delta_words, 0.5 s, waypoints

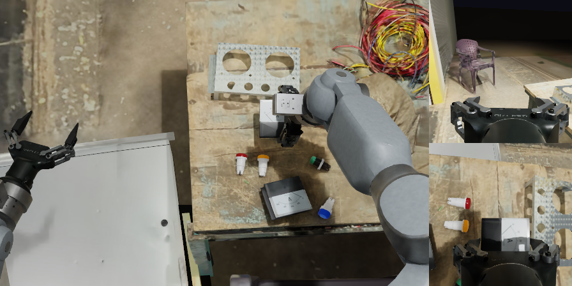R 144 1148 479, -24 93 26, 1 -27 96, 91. L -330 1017 431, 27 26 93, 96 -1 -27, 102. Camera 1227, 0 94 34, 100 0 0

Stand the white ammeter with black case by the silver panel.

R right 3 down 35 away 6 tipnear 2 cw 4 close 41
